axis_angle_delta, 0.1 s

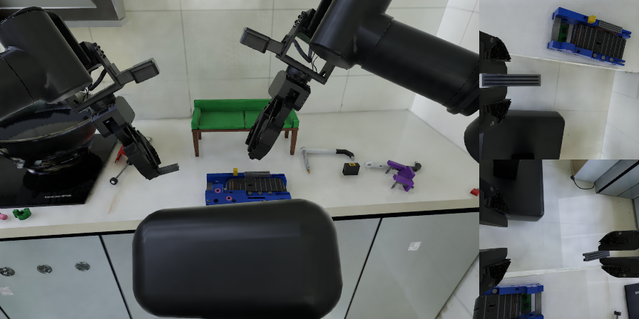R 448 -50 241, -15 50 -85, 98 0 -17, 28. L 472 162 188, -7 -44 -90, -99 -10 13, 16. Camera -67 20 562, 83 -7 -55, -8 -100 0

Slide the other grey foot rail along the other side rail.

right position: 0.0 0.0 0.0; gripper: 2.8
left position: -0.9 -3.6 0.6; rotation: -0.50 0.24 -0.83 1.8; gripper: 0.0
